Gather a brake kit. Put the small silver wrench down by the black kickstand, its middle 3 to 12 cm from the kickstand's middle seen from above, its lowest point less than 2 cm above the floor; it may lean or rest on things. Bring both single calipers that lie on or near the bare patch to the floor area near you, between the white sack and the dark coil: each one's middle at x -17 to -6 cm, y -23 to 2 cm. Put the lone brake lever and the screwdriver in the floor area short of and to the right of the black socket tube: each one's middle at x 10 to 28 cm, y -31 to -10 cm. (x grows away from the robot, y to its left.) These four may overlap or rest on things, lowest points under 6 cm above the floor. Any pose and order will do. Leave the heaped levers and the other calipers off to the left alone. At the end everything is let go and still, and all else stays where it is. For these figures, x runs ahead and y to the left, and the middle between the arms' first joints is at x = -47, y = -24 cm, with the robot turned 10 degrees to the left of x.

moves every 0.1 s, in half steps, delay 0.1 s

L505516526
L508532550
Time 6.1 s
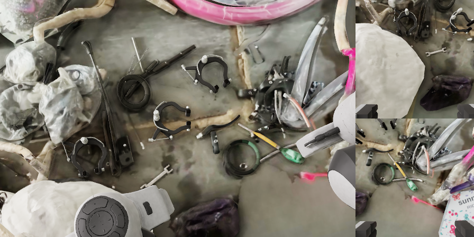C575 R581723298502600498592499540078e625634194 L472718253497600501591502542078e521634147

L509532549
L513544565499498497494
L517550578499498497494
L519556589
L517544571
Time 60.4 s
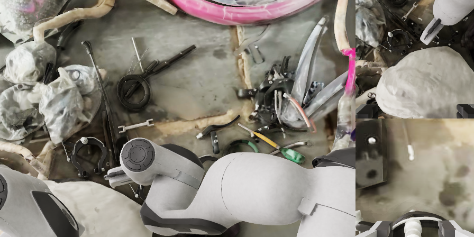C575 R480787286502600500597498524043e557657253 L433721262500600500581500441077e509627179

R496496499
R496496499
R496496499
R496466499
R496436499
R510396502499502502500
R526366504498504499500
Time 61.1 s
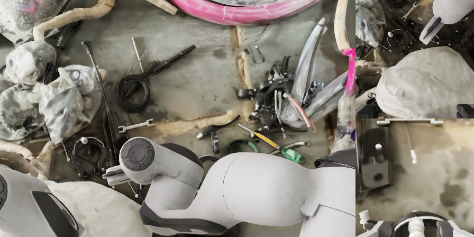C575 R478784287500600501597500524042e559655252 L433721262500600500581500441077e509627179

R558356512497506497500
R583358520496508499500
R600390524494508498500
R608420526494506498500
R607446523493504497500
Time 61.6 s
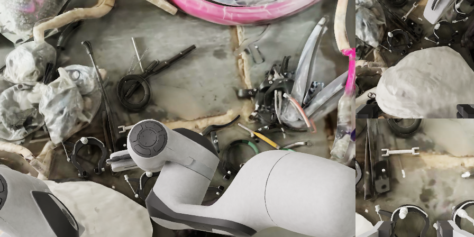C575 R486761292499600503598500519042e572643247 L433721262500600500581500441077e509627179

R605470522493504497500
R604484524493502497500
R603492528494502498500
R600506529494502500500
R594520529496504500500
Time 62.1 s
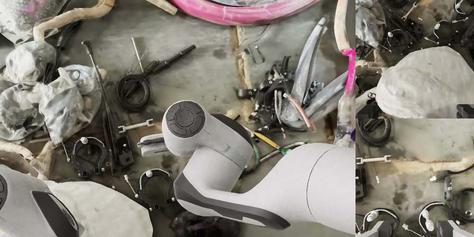C575 R504757299501600502599498516042e582637245 L433721262500600500581500441077e509627179

R590530529
R578548526497502503500
R568560525497502503500
R558566521499502504500
R536556517
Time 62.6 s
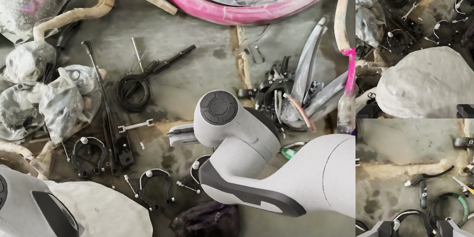C575 R520764305502600501599498512042e585636247 L433721262500600500581500441077e509627179

R523558511497502503500
R513554511
R509554510
R506550511
R506546511499500504500
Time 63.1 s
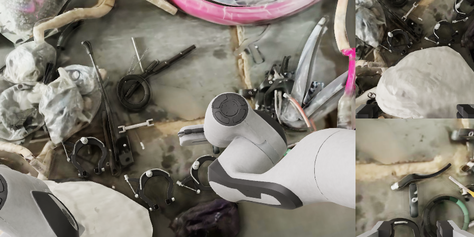C575 R524772306502600501599498511042e583638251 L433721262500600500581500441077e509627179

R505534510
R503530510
R502528507
R502528507
R502530507
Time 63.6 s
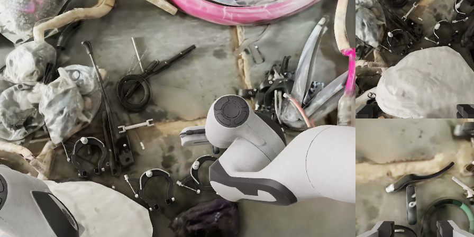C575 R525777307501600501599499510042e581641254 L433721262500600500581500441077e509627179

R502528507497500501500
R501524509
R499518508
R498512510
R496510511
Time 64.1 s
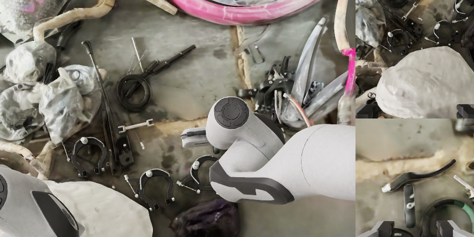C575 R526780306502600500599498510042e579642255 L433721262500600500581500441077e509627179

R496510511
R496510511
R496510509
R497508507
R496506505
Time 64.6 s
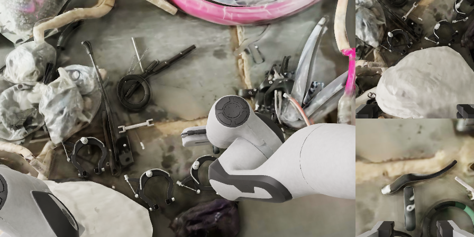C575 R526780307501600500600499510042e579642255 L433721262500600500581500441077e509627179

R497502503
hold
hold
hold
hold
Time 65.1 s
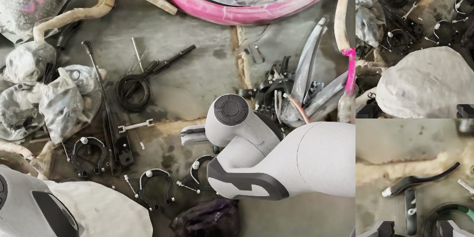C575 R525781308501600500599499510042e578643257 L433721262500600500581500441077e509627179

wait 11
R495516502500498500500
R487534506500494500500
R487552506500494500500
R486566507
R486570507
R486566507
R486556507
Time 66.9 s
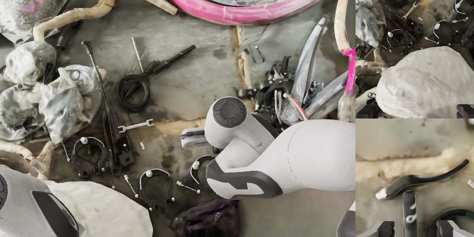C575 R525788308501600499599499512042e575646259 L433721262500600500581500441077e509627179

R486544507
R486530507
R487520506
R487514506501498503460
R489512506501498503460
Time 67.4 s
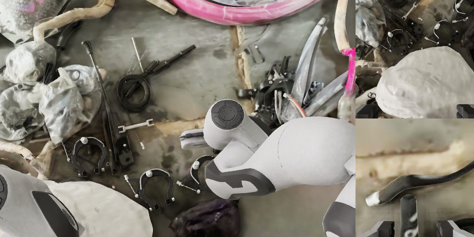C575 R525793308501600499599499512035e572650262 L433721262500600500581500441077e509627179

R490512505501498503472
R492514503502498501484
R492514503502498501484
R492512503502498501484
R492498503
R492482503
R494442504
